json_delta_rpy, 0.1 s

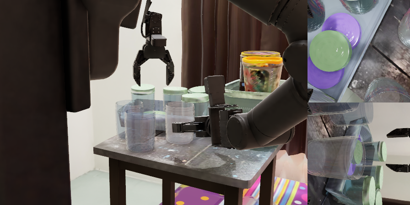R 366 -84 82, 62 74 -26, 77 -64 0, 108. L 540 162 137, 0 1 -100, -67 74 0, 98. Camera -621 -570 405, 82 52 -23, 53 -85 0

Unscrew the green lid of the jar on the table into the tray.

{"left": {"position": {"x": -4.8, "y": 5.2, "z": 18.3}, "rotation": {"roll": -0.1, "pitch": -0.1, "yaw": 0.0}}}
